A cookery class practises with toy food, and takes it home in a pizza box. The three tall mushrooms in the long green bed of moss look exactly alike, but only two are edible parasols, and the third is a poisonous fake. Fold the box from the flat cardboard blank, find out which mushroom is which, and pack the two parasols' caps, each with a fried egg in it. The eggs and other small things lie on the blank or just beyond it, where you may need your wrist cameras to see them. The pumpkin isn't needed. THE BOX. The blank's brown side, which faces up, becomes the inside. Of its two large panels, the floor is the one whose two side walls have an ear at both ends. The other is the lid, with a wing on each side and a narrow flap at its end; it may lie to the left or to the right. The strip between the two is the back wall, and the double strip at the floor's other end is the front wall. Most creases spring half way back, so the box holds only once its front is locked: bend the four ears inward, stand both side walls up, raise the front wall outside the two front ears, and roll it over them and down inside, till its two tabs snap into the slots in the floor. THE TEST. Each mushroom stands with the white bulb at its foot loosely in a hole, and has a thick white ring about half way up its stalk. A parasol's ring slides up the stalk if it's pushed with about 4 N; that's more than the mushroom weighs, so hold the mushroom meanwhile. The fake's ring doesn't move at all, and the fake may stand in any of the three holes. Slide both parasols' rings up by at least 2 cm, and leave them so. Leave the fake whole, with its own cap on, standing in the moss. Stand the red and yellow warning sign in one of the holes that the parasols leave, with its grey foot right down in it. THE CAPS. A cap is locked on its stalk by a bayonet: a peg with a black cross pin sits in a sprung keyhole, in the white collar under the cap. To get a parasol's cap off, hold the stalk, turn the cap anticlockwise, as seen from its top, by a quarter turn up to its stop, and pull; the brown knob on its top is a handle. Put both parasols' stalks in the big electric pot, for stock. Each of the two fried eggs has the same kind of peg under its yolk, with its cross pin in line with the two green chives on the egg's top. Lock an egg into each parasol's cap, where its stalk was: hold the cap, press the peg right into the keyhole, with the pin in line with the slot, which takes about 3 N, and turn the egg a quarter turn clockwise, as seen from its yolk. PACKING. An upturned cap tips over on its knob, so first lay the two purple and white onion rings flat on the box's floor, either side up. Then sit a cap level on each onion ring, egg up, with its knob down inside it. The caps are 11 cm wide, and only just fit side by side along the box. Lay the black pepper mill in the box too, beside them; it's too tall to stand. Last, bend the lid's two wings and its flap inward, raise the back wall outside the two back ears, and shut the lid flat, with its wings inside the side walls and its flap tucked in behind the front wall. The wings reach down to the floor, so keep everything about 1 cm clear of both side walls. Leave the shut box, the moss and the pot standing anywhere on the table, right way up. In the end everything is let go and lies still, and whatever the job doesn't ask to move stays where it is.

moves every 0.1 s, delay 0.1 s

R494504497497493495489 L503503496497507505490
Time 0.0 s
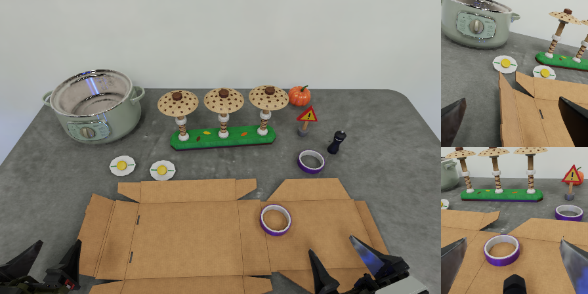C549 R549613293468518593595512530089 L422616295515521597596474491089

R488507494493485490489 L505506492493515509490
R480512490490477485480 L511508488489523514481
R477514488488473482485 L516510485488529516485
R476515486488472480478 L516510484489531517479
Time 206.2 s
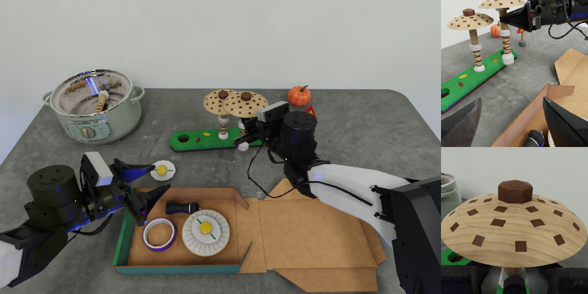C549 R508603369442514580581504558018 L468606326575527560563499422058

R445474446507471503490 L499499503
R447475446507471504490 L499499503
R448476447507472504490 L499499502
R460475459507478504490 L499498502
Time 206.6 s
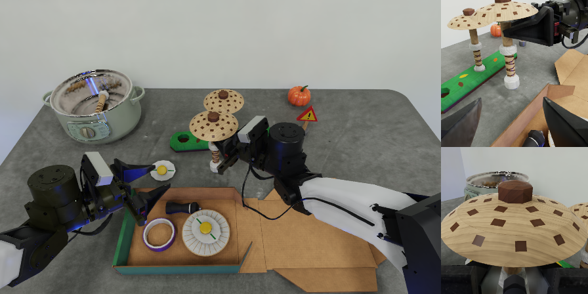C549 R488602349418514555556506583018 L468607326575527560563499422058

R471476469507484503490 L499498502
R486478484506492503490 L499498502
R494479493506496503490 L499499503
R498479498506498503490 L499499502
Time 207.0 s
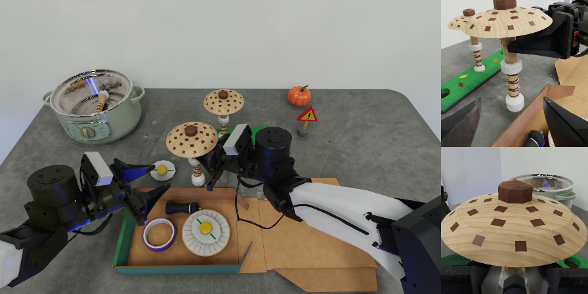C549 R481601341411513544545506589018 L468606326575526560563499422058

R499479498506499503490 L499499502
R499480498505499504490 L499499502
R499480498505499504490 L499499502
R499479499506499504490 L499499502
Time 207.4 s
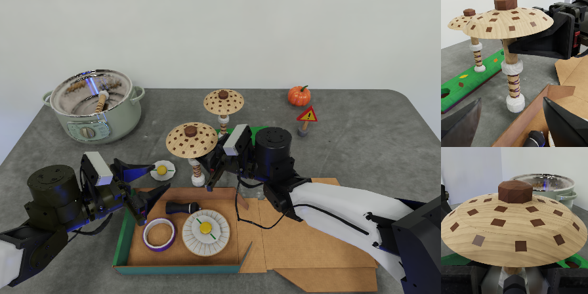C549 R481601341411513544545506589018 L468606326575526560563499422058

R499479499506499504490 L499499502
R498479498506499504490 L499499502
R498479498506499503490
R498480498505499503490
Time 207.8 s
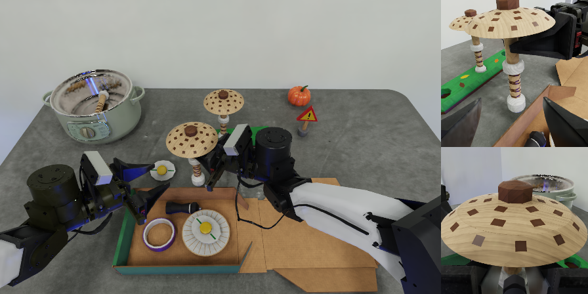C549 R482601341411513544545505589018 L467606327575526561563499422058

R498480498505499503490
R498479498506499504490
R500500500500500500490
hold
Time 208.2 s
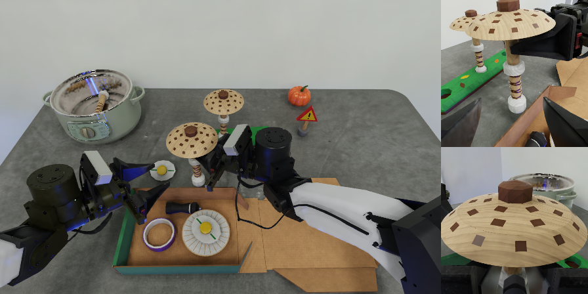C549 R482602341411514543545506589018 L467606327575526561563499423058

R500496500
R499485500504499503490
R498483499504499503490
R498483499504499503490
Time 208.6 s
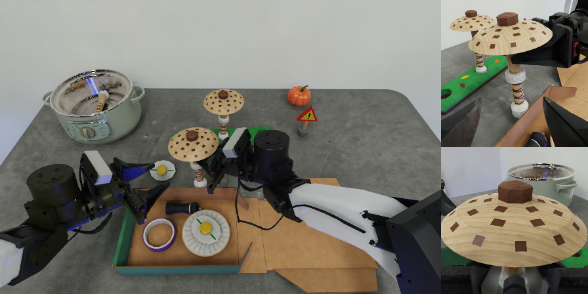C549 R482605341412517544546508589018 L467606327575526561563499423058

R498483499505499503490
R498483499505499503490
R497477498506499504490
R496466498509498506490
R496461497510498507490
R496464497510498506490
R497472497508498505490
R497478497506498504490
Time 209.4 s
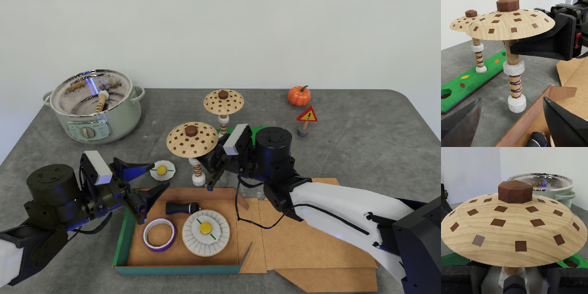C549 R482601341411513544545505589018 L467606327575526561563499423058

R497478497506498504490
R498479498506499504490
R498479498505499504490
R498479498505499504490
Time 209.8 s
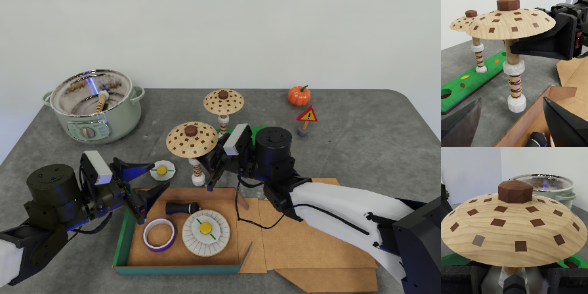C549 R482601341411513544545505589018 L467606327575526561563499423058

R498479498505499504490
R498479498506499504490
R498479498506499504490
R498479498506499503490
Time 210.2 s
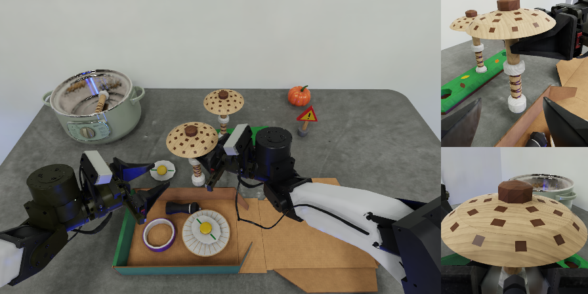C549 R482601341411513544545505589018 L467606327575526561563499423058

R498479498506499503490
R498479498505499503490
R498479498506499504490
R500500500500500500490
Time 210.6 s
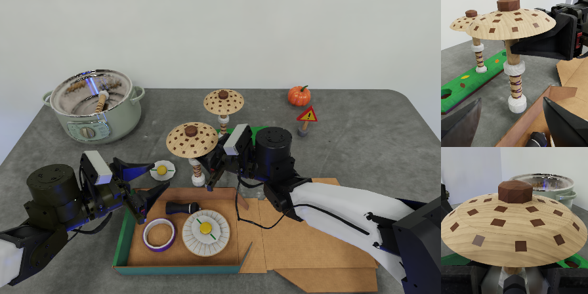C549 R482601341411513544545506589018 L467606327575526561563499423058

hold
R500496500
R499485500504499503490
R498483499504499503490
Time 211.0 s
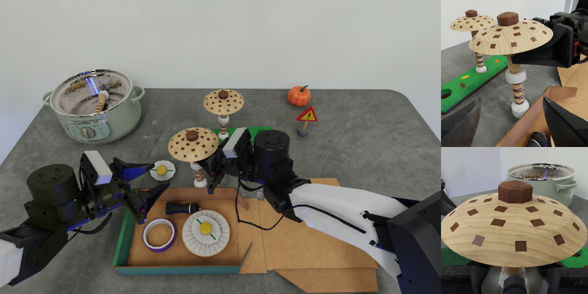C549 R482605341412517544546508589018 L467606327575526561563499423058

R498482499505499503490
R498482499505499503490
R498482499505499503490
R497469499507499505490
R497456498510498507490
R496448498512497508490
R496448497513497509490
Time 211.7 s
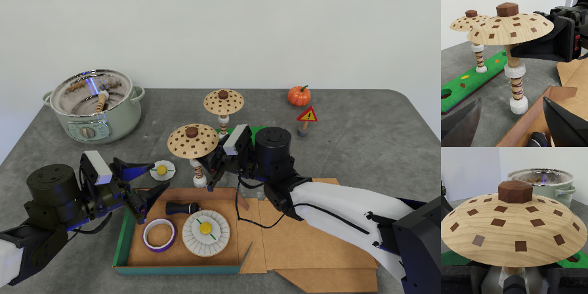C549 R482599342411513544545505589018 L467606327575526561563499423058

R497462497510498507490
R498472496507498505490
R498478496506498504490
R498478496505498504490
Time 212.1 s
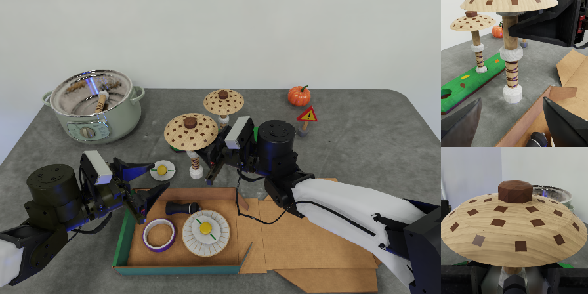C549 R481595342410509544544503590018 L467606327575526561563499423058

R498478497505499504490
R499478497506499503490
R499479497506499503490
R499479497506499503490
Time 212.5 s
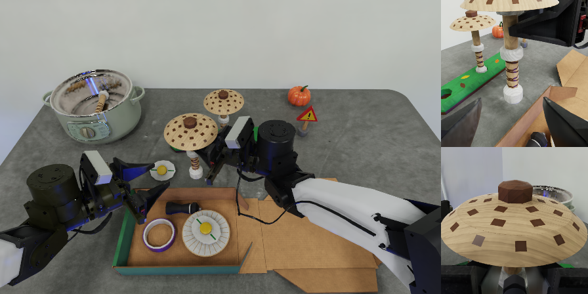C549 R481595342410509543544504590018 L467606327575526561563499423058

R498479497506499504490
R499479497506499504490
R499478497506499503490
R498479498506499503490
R498479498505499503490
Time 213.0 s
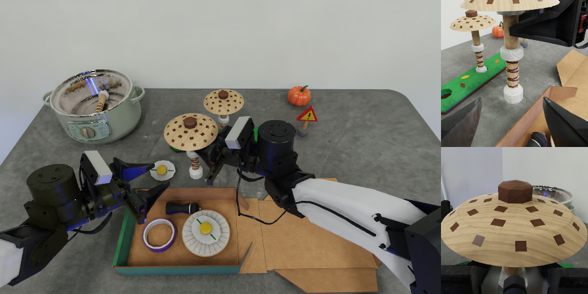C549 R481595341410509543544504590018 L467606327575526561563499423058

R498479497505499504490
R499480497505499503490
R499480497506499503490
R500500500500500500490
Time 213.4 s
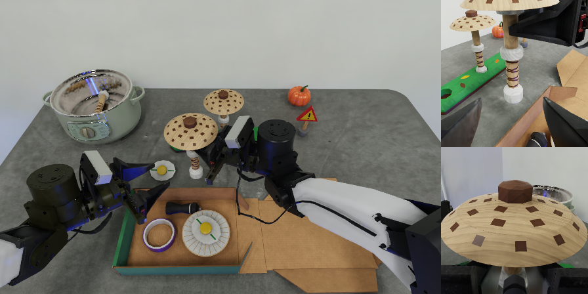C549 R481595342410509543544504590018 L467606327575526561563499423058

hold
R500495500
R500484500505500502490
R499481500506500503490
